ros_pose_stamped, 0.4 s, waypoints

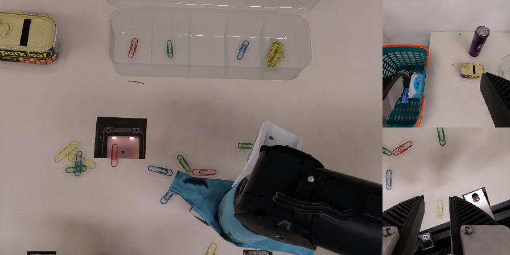R 110 -103 59, 7 4 -100, -43 -90 -7, 28. L 213 290 338, 80 0 -60, 1 -100 2, 94. Camera 7 -11 699, 34 -7 -94, -1 -100 7
right_pose: {position: {x: 0.1096, y: -0.1027, z: 0.0589}, orientation: {x: -0.975, y: 0.220, z: -0.031, w: 0.030}}
right_gripper: {position: 0.0280}
left_pose: {position: {x: 0.2133, y: 0.2896, z: 0.3384}, orientation: {x: 0.894, y: 0.011, z: 0.447, w: 0.008}}
left_gripper: {position: 0.0938}

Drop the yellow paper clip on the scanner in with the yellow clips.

right_pose: {position: {x: 0.0790, y: -0.0881, z: 0.0540}, orientation: {x: -0.973, y: 0.228, z: -0.022, w: 0.033}}
right_gripper: {position: 0.0283}
left_pose: {position: {x: 0.2135, y: 0.2893, z: 0.3386}, orientation: {x: 0.894, y: 0.011, z: 0.447, w: 0.008}}
